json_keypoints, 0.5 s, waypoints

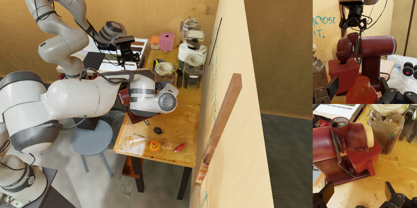R 502 176 205, -20 60 -77, 94 33 1, 88. L 290 440 183, 45 -87 -20, -89 -46 0, 75. Camera 628 -523 1080, -12 62 -78, 98 18 0
{"right": {"points": [526.1, 104.0, 297.6, 450.5, 158.1, 204.4, 552.5, 194.0, 205.3]}, "left": {"points": [236.5, 544.3, 207.5, 247.9, 418.2, 183.0, 332.1, 461.3, 183.0]}}

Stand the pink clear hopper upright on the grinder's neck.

{"right": {"points": [414.0, 22.3, 345.5, 363.0, 110.7, 262.3, 471.2, 108.9, 264.5]}, "left": {"points": [236.2, 546.2, 159.6, 245.4, 417.8, 149.2, 331.2, 459.3, 149.2]}}
